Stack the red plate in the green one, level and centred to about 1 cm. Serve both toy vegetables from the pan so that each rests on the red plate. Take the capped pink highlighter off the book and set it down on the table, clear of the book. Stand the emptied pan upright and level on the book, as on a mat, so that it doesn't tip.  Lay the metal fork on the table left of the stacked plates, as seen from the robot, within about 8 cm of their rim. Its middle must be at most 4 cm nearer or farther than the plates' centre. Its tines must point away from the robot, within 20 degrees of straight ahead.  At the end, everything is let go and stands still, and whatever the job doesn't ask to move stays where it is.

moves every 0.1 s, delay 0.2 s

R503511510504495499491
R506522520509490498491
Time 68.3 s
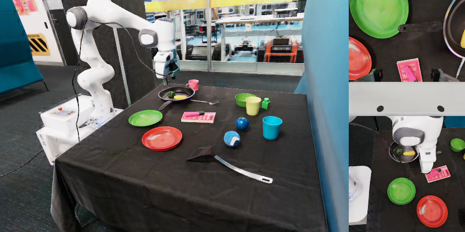C528 R484591511498600498459498409081e380509562

R508524521509491498500
R507521517508492498491
R507520519509490497491
R507525522511490497488
R508526521510490497491
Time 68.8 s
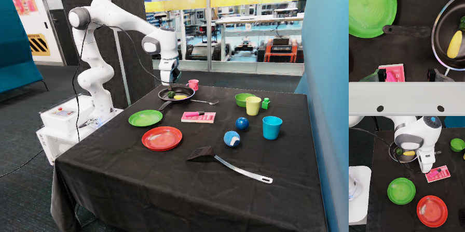C528 R486600520499599512473511404067e384510560

R508524521510490497487
R508522522510490497491
R505514513506494498500
R504512509505495499500
R503511511505494499500
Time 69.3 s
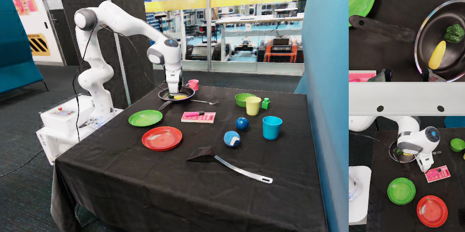C528 R490613531500596529491529405049e391512558

R504515513506494499500
R505510507503497499500
R503505504503498498500
R502505505503497498500
R501508506503497499500
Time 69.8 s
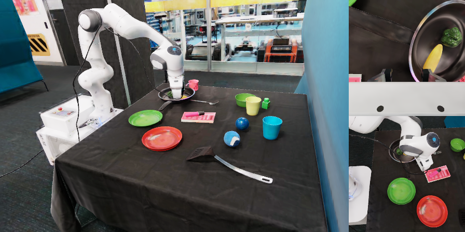C528 R491619536498593536500536407049e396513557

R501508505503497500500
R502503503
R502503503502498499500
R501504503
R501506504502498500500
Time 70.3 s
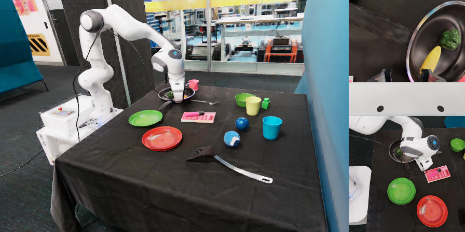C528 R492622538498592540505540408049e398514556

R501504502
R501501501
hold
hold
hold
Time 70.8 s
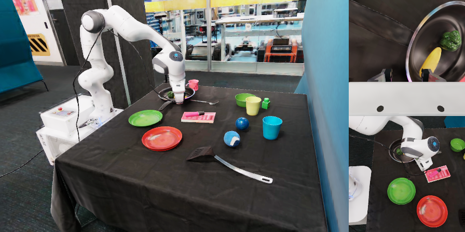C528 R492624539497591541507541409049e399514556

R500510506501500499500
R500521511
R500520509
R501516507
R501511506
R500512506
R500512504
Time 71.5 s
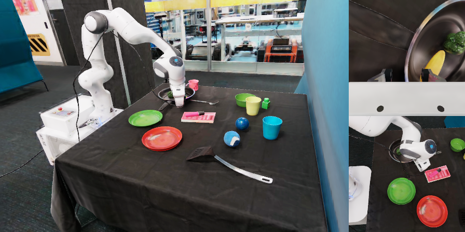C528 R491631543497591542507542410049e402516555

R500507502
R500505502500500500460
R501503501500500500460
R501501500500500499466
R501500500500500499485
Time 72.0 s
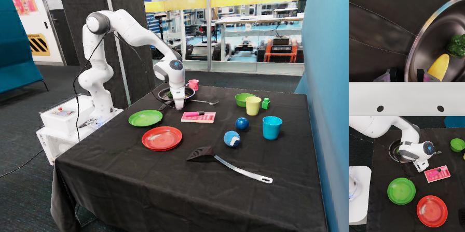C528 R491635545497591542507542410024e404516555

hold
hold
hold
R501496501500494500496
R501492503501487500496
R500495504501485501496
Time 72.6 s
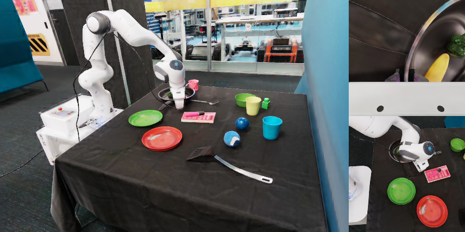C528 R491635545497590543509543410005e405517555

R501500503502488501496
R501502503501491501496
R500502501501493501496
R500502500501494501496
R500501499501497501496
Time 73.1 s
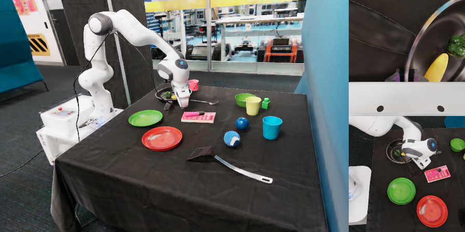C528 R492635547488590542527544414004e407518555

hold
hold
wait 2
R499500499500500500532
R500500499500500500532
R500500500500500500522
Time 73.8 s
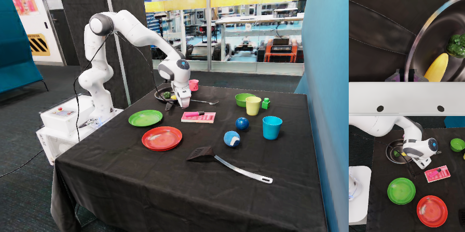C528 R492635547486590542530545416009e408518554

hold
hold
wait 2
R502486494
R504473487499500500500
R509470477495502499500
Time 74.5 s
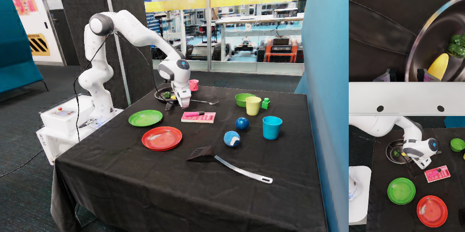C528 R492635547486590542530544416034e407518554

R511478472492504499500
R508494483494503499500
R510497481494503499510
R513497474492504498510
R517494465490505498505
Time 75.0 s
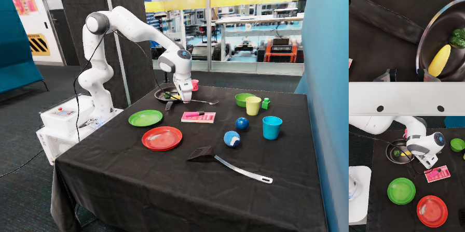C528 R496624536490593535527536411037e405517554

R516495467491505498507
R517497468491504498507
R517497469491504498500
R517497468491505498500
R515497471492504498500
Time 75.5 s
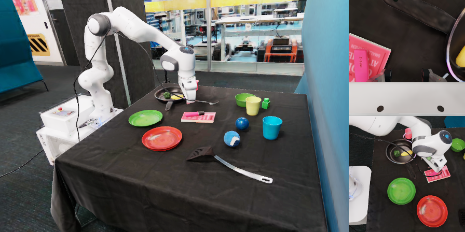C528 R504622520496598519521520404050e408519552

R509499481494503499500
R508501485495502500500
R508501486495502499500
R508501485496502499500
R506502488497502499500
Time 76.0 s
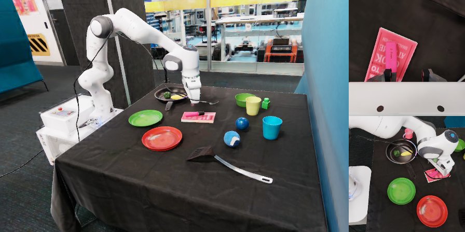C528 R510621508499600508516508402050e412521550

R504500494
R503502496498501500500
R502504496
R503506494498501499500
R504506494498501499500
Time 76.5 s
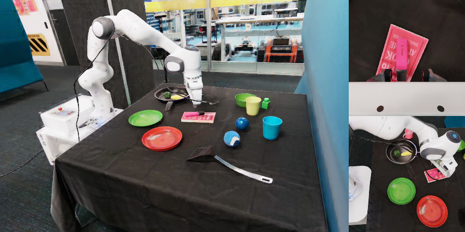C528 R512622504500600504514504401050e414523549

R502503496
R501503499498501500500
R501503499
R501503499
R500502499
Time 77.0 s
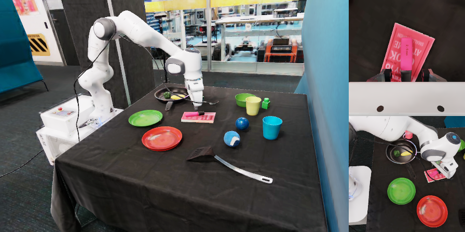C528 R513624502500600501513501401050e415524548

hold
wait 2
R501511500
R501523500499501499500
R501527500
R501521500
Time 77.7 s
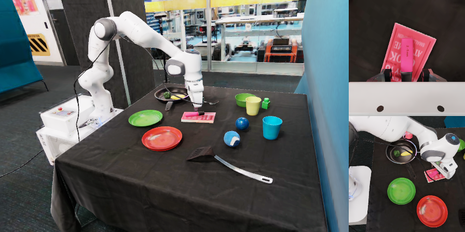C528 R513627502500600500512500401050e416525548

R500509500
R500507500
R500506500
R501504500
R501501500501500500460
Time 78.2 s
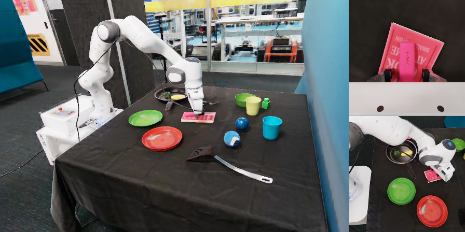C528 R513636502501600499512499401050e419527547

R500500500501500500460
R500500500501500500464
R500500500500500500476
R501500501500500500476
R500500500500500500476
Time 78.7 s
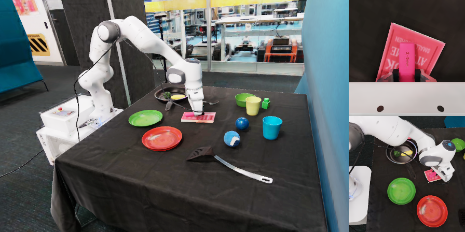C528 R513636502501600500512500401024e419527547

R500492500
R500484499
R500474501
R499471501
R499483500
R499495500
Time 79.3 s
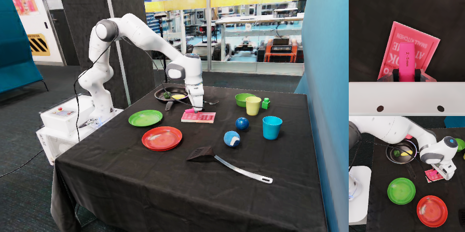C528 R514631502501600500512500401024e418526547

R499504500
hold
hold
hold
R493499487
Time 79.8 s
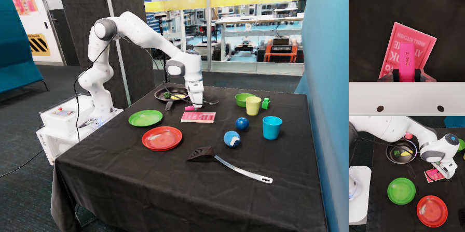C528 R513626502501600500512500401024e416525548

R486500474
R483500469
R485500472
R487499474
R485499470
R484500468
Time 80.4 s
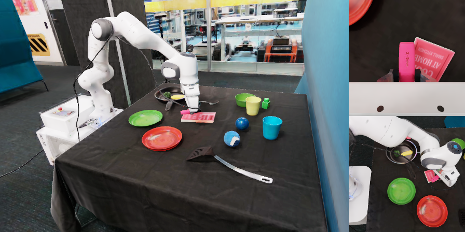C528 R507626491500600499511499401024e414524545

R485500470
R486500470
R485500469
R485500470
R486501470
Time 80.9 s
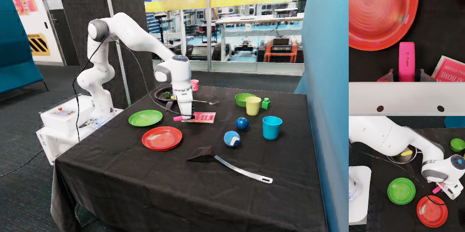C528 R498626473501600499511499401024e413525540

R486500470
R485500469
R485500469
R485500469
R486500470
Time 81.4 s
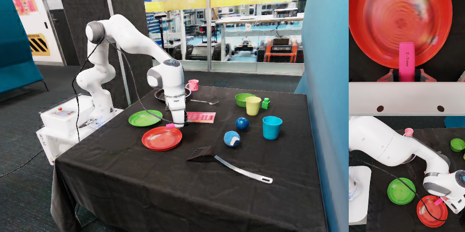C528 R489626457501600499511499401024e412527534

R486500470
R486499469
R486500469
R486500469
R485501469
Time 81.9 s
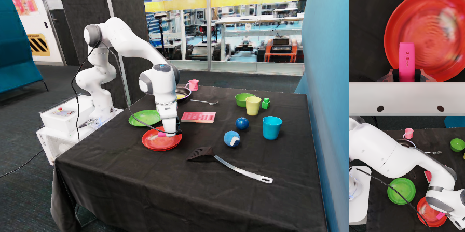C528 R481625441501600499511499401024e412531528

R485501469
R486501470
R487504470
R487507471
R492506482
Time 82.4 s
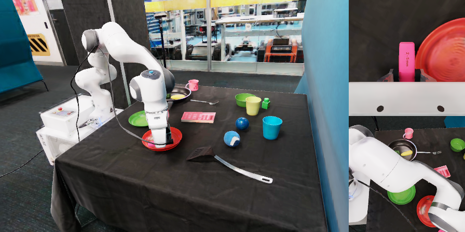C528 R473626425501600499511499401024e411536520

R495510488
R497512491
R495516487
R496510490
R501507497
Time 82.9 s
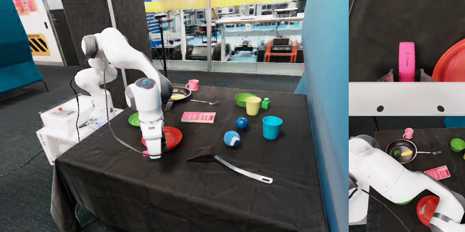C528 R468631416500600500511500401024e412541515

R502507500
R500511499
R500510498
R501506499
R501505500
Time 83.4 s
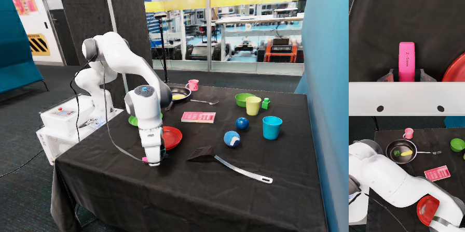C528 R467636415500600500511500401024e413544513

R501507499
R500509499
R501506499
hold
hold
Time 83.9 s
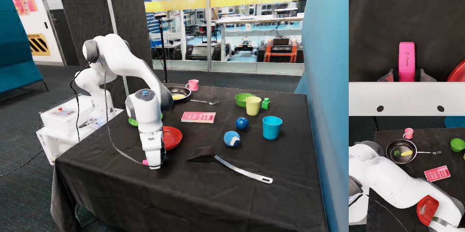C528 R467639414500600500511500401024e413546512

hold
hold
hold
R500500501500499500518
R500500500500499500518
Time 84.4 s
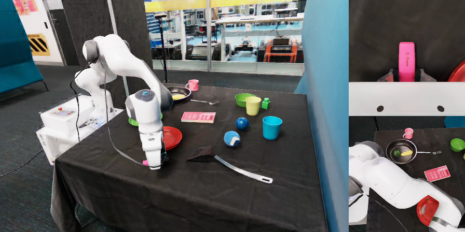C528 R468639414501600500511500401024e413546512

R500500500500500500515
hold
hold
hold
hold
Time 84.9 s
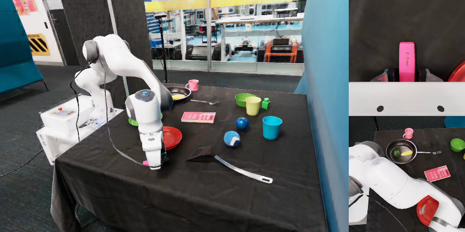C528 R468639414501600500512500401041e413546512

R499489500501502500500
R499478501502504499500
R496474505506509498500
R493480508508514498500
R491489511509515498500
R491490512509515498500
R489490516510515498496
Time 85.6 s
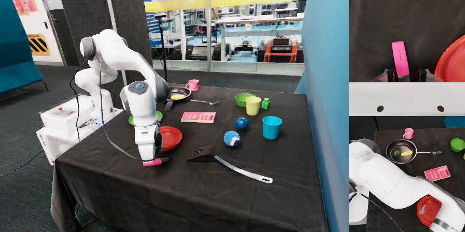C528 R466630417504600508496508400041e410542513

R487492515509515497500
R487495516509516497495
R488496516509515498500
R493497510505508499500
R495498509504507499500
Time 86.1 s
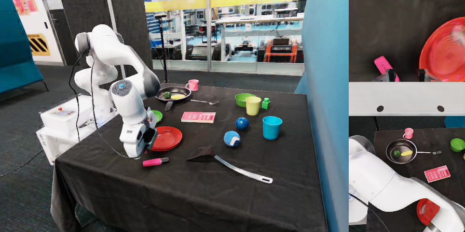C528 R460626424513596523468526409036e406537514

R495500510505510498500
R492500511505510498500
R494499506503505499500
R498502506502504500500
R500505506503505499500
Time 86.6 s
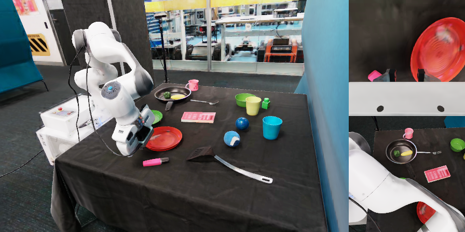C528 R457625429519594529455535418035e403534516

R498506506503506499500
R498504505503506499500
R500503504502505499500
R501503503502504499500
R500503501
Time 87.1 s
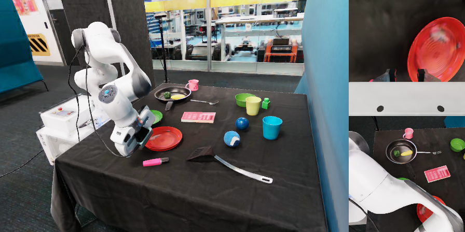C528 R456627432523592532448540424035e402533517

hold
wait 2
R502510503
R505520506
R506523508
R505519506
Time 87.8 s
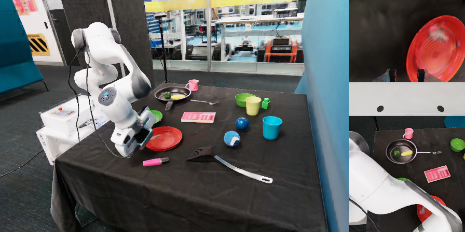C528 R457630433525591533447541426035e402533516

R503510504
R501508503
R501504501499500500464
R501501500499500500464
R500500501500499500480
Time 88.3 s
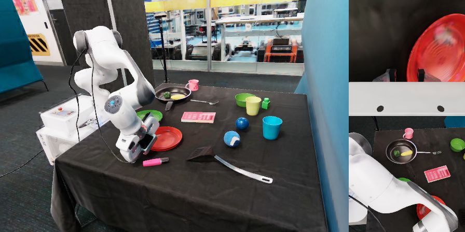C528 R459637435525591533447541426035e404535516

hold
hold
hold
R499494500
R499487500
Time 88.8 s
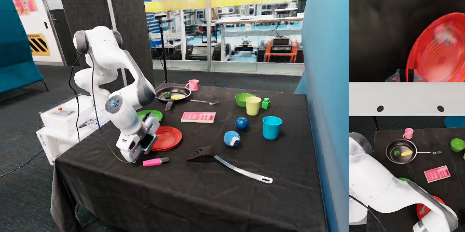C528 R459637435525591533447541426004e404535516

R500477500
R501471500
R501473500
R500476500
R500487500
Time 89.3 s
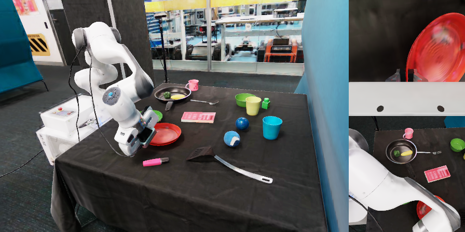C528 R459628436525591533447541426003e402532518

R500495500
hold
hold
R501498499
R501498499
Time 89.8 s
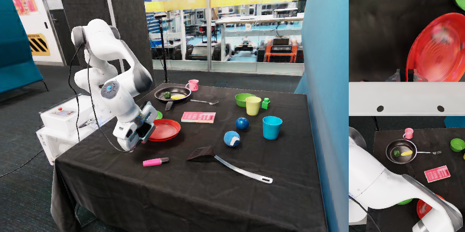C528 R459624436524591533447541426003e401530519

hold
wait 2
R499500513500493500497
R498501525501486500497
R498501535501482500497
R498501534501481500497
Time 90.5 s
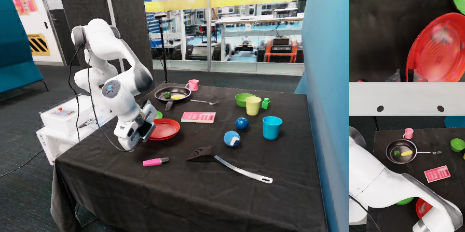C528 R459624437523591534450541424003e402530520

R497501534501481500497
R497501534502482500497
R497501534501482499497
R497501533501481499497
R497501533501481500497
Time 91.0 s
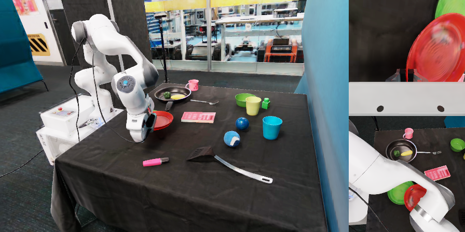C528 R458624456508590543482543412003e400525527

R497501534501481500497
R497502534501481500497
R497502534501481500497
R498502519501489500497
R498504515501491499497
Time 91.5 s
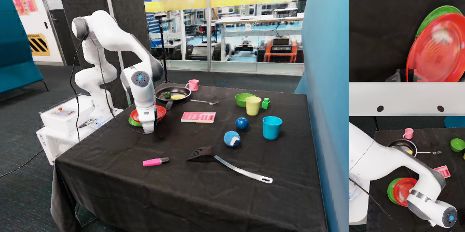C528 R456625472494589545511545412003e398520534

R497507514501489499497
R498508521501488500497
R501504512500494500497
R499506503500497499497
R499510500500496499497
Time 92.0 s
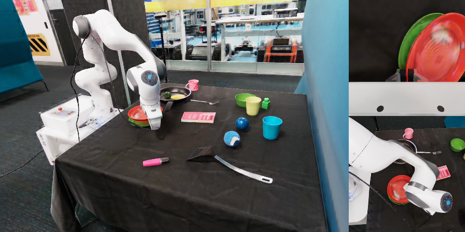C528 R456627483483588544531547417003e398519537

R500512503500496500497
R501510503500497500497
R500505501
R500506500
R500508500
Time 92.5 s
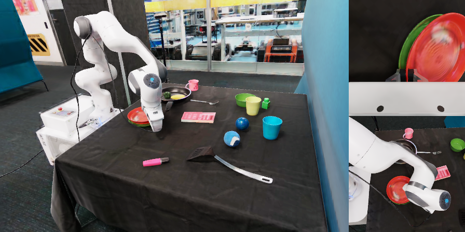C528 R455631484481588544535548419003e399520537

R501509500
R501506500
R501502500
hold
hold
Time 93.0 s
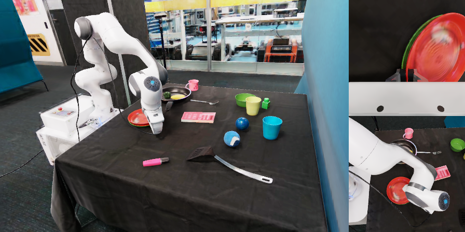C528 R455634484481588544535548419003e400520536

hold
R501500501500499500525
R500500501500499500525
R500500500500500500517
hold
hold
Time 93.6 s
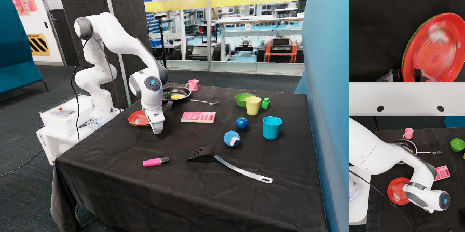C528 R455634485481588544536547420026e400520536

hold
hold
R503488497499501500500
R507475494498502500500
R512472507496504499507
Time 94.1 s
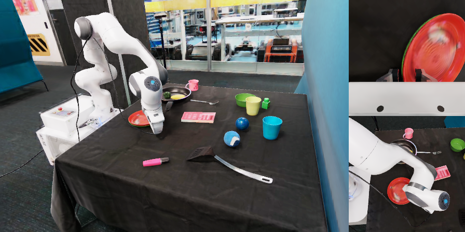C528 R456634484481588543536547419027e400520536

R515481523495505500507
R515494536495505500513
R514496534495505499510
R511495530495506498505
R511495531495506499510
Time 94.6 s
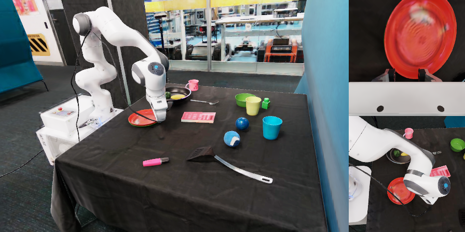C528 R463624493485591538530541414040e396516544

R513496533495506499510
R514496532495506499505
R512495531495506499500
R512495532495506499500
R513495532495505499500
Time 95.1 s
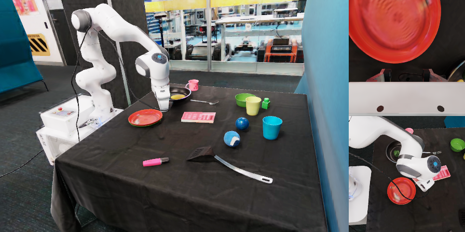C528 R469621509490595531521532408051e390512553

R513496532495505499500
R513495531495506499500
R512495531495506499500
R512495532495506499500
R513495532495506499500
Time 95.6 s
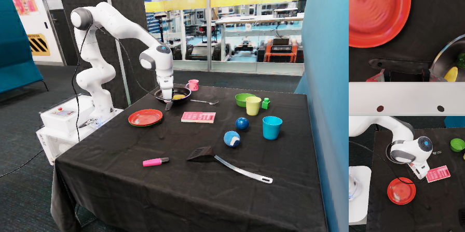C528 R476619526494597522512523403051e386510560

R513495531495505499500
R512495530495505499500
R512495530495506499500
R512496531495506499500
R513497531494506500500
